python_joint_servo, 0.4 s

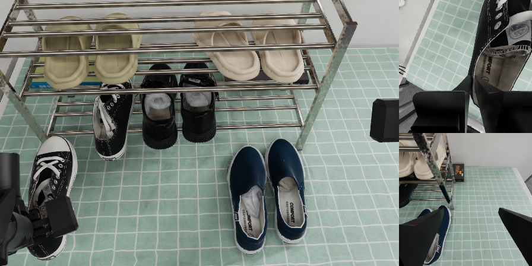R joints 0 72 84 -52 1 0, 349 -301 317, 75 -2 -66, -1 -100 1, 86. L joints 8 63 53 -61 -12 -13, 220 368 149, 29 26 -92, 41 -90 -12, 4. Camera 8 58 746, 58 -2 -81, -3 -100 0
right.servo_j([-0.001, 1.260, 1.457, -0.914, 0.012, 0.001])
right.gripper.move(0.086)
left.servo_j([0.143, 1.096, 0.923, -1.065, -0.216, -0.221])
left.gripper.move(0.004)

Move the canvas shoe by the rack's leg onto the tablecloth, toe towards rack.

left.servo_j([0.322, 1.103, 0.756, -0.875, -0.132, 0.008])
left.gripper.move(0.000)
